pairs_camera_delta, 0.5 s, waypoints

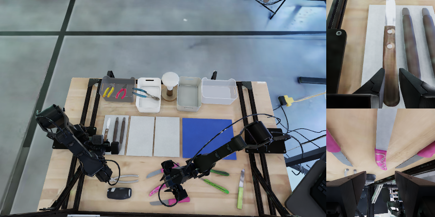R 5 364 912, -65 56 51, 40 82 -40, 47. L -300 166 995, 2 -34 94, 100 3 -1, 16. Camera 1024, 0 -43 -90

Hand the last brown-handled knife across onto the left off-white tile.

R: position x=+0 y=+9 z=+20 rotation rx=+0.1 ry=+0.2 rz=+0.0 grip=+1 | L: position x=+0 y=+10 z=+20 rotation rx=-0.1 ry=+0.1 rz=+0.1 grip=-16
